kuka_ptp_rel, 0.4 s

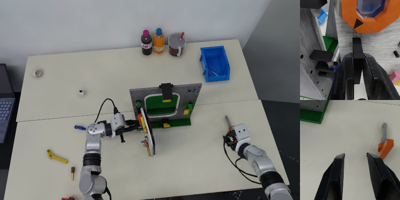R joints -62 -96 81 6 97 15 17, 332 -304 102, 68 23 -69, 25 -97 -7, 28. L joints -69 38 -36 57 -42 0 -76, 393 63 169, 19 -95 -26, -98 -19 -1, 10. Camera 79 22 1017, 44 -2 -90, -8 -100 -2

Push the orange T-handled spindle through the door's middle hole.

R: PTP_REL {A1 -0.93, A2 1.45, A3 0.01, A4 2.74, A5 2.56, A6 3.24, A7 -5.82}
R: GRIP(28.1)
L: GRIP(0.0)
